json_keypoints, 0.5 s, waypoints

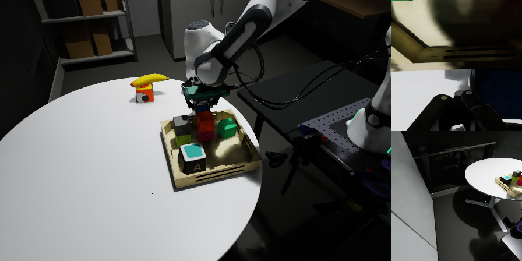R 454 -395 37, 0 -1 -100, 97 -24 0, 49. Camera 801 263 653, -31 -65 -70, -90 44 0
{"arm": {"points": [454.2, -394.1, 156.6, 420.6, -386.9, 36.5, 487.9, -403.2, 36.7]}}

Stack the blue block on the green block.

{"arm": {"points": [453.9, -394.0, 162.1, 441.7, -391.6, 42.1, 466.6, -397.6, 42.2]}}
